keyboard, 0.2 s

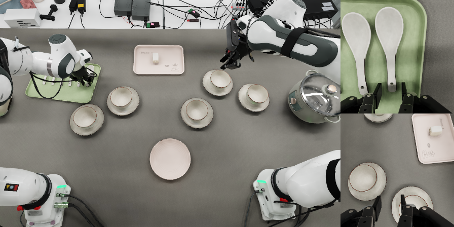R 261 744 558, -38 92 2, 5 0 100, 36. L -447 1017 608, -1 100 0, 100 0 -5, 36. Camera 1039, 3 92 39, 100 -3 0

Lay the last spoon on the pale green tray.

L> a8 r42 s1 x1
